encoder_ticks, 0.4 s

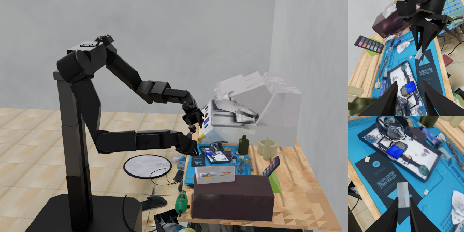R joints -28 19 20 -69 -12 41 37, 545 -139 61, 54 48 -69, 78 -60 19, 16. L joints 43 -15 -40 64 -9 -52 7, 542 -3 140, 30 -85 -43, -88 -6 -48, 36. Camera 625 -1760 846, -11 93 -34, 99 11 0
1730,2262,2274,1263,1911,2512,2469,16,2540,1875,1594,2775,1941,1456,2130,36

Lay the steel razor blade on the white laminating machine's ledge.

1620,2292,2396,1272,2023,2660,2298,1,2540,1875,1594,2775,1941,1456,2130,36
